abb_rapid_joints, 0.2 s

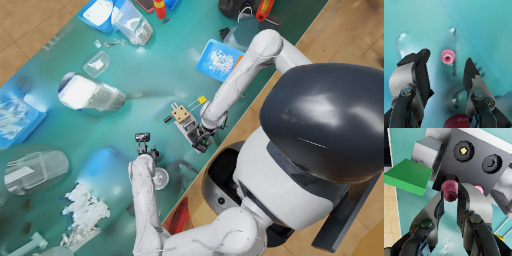R joints 2 -72 -31 -103 -19 -7 49, 280 13 100, -4 22 -97, 98 17 0, 14. L joints 32 -38 -7 -83 28 -10 -36, 445 250 57, 29 -29 -91, -71 -71 0, 35. Camera 215 203 1179, 12 -16 -98, -77 -63 1
T_ROB_R: MoveAbsJ [2.2,-72.0,-30.9,-102.5,-19.3,-7.1,48.6], vmax, fine, tool0;
T_ROB_R: g_MoveTo 14.3;
T_ROB_L: MoveAbsJ [31.8,-38.0,-7.2,-83.2,27.5,-9.9,-36.4], vmax, fine, tool0;
T_ROB_L: g_MoveTo 34.8;

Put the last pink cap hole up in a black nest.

T_ROB_R: MoveAbsJ [1.6,-73.5,-31.6,-101.3,-19.4,-6.7,49.4], vmax, fine, tool0;
T_ROB_R: g_MoveTo 0.0;
T_ROB_L: MoveAbsJ [31.8,-38.0,-7.2,-83.2,27.5,-9.8,-36.3], vmax, fine, tool0;
T_ROB_L: g_MoveTo 35.7;
